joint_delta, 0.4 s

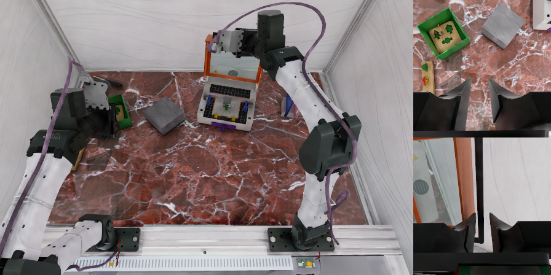R joints 17 114 114 -22 -3 -78, 580 -146 323, 86 34 -39, 44 -8 90, 24. L joints -3 58 58 -38 6 5, 295 280 232, 77 -14 -62, -17 -98 0, 28. Camera -120 2 857, 51 -1 -86, 0 -100 1

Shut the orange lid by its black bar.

R500502498502500500499 L500500500500500500501
